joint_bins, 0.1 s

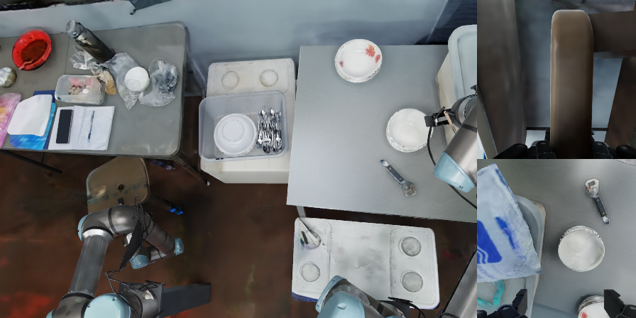R joints 59 -93 99 -115 -81 -43, 558 -537 334, 36 -4 -93, -20 97 -12, 87. L joints 108 37 70 -286 -84 -90, 421 710 -365, 91 42 -1, -1 0 -100, 36. Camera 169 -202 1313, 26 20 -94, 5 -98 -19

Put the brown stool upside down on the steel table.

128 128 128 128 128 128 255 128 128 128 128 128 128 0
